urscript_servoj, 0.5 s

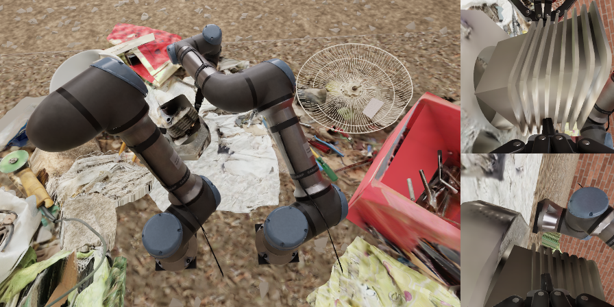R joints -65 -149 -47 -147 129 86, 506 95 132, -94 26 -24, -29 -19 94, 0. L joints -42 -118 -103 -122 57 95, 419 222 132, -12 -96 -24, -29 -20 94, 0. Camera -188 -23 984, 50 -1 -87, -6 -100 -2
servoj([-1.1386, -2.5950, -0.8171, -2.5627, 2.2522, 1.4944]) # right
rq_move(255) # right
servoj([-0.7244, -2.0641, -1.7905, -2.1331, 0.9862, 1.6643]) # left
rq_move(254) # left

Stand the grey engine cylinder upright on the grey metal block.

servoj([-1.1560, -2.6091, -0.7651, -2.6134, 2.2388, 1.4857]) # right
servoj([-0.6930, -2.0486, -1.7827, -2.1737, 1.0093, 1.6758]) # left
rq_move(255) # left
